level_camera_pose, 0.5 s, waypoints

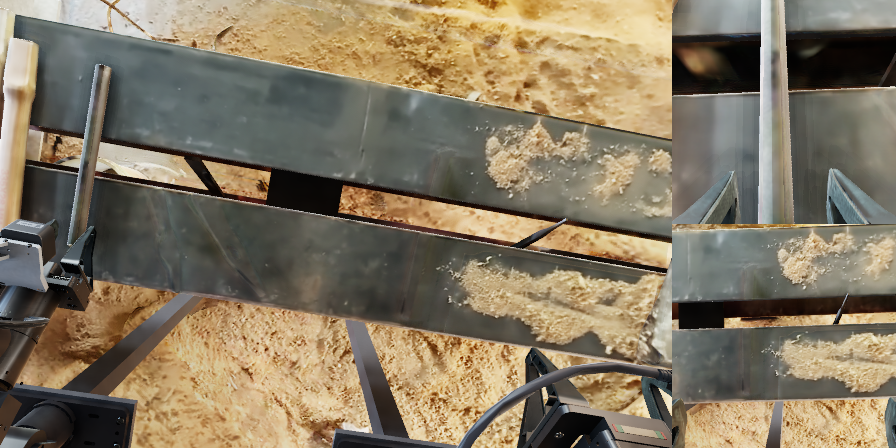R 224 330 -148, 8 89 45, 98 1 -19, 98. L -314 594 -58, 13 67 73, 98 1 -19, 46. Camera 637, 5 100 -8, 100 -5 0
R556583213508589545598501481098 L422649235513567573598501481046

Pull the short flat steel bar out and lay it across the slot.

L439641245509585552598500482051
